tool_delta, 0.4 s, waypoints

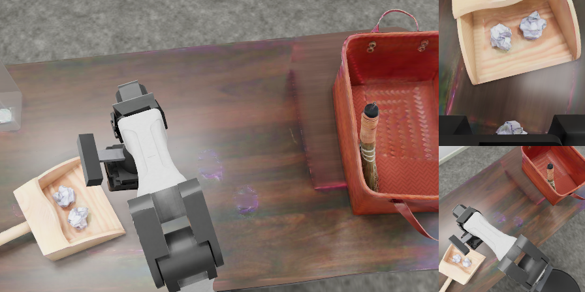R -147 985 344, -35 92 -17, -30 7 95, 32. Camera 1050, 0 92 39, 100 0 0

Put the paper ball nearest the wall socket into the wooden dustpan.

R574489524498507489497
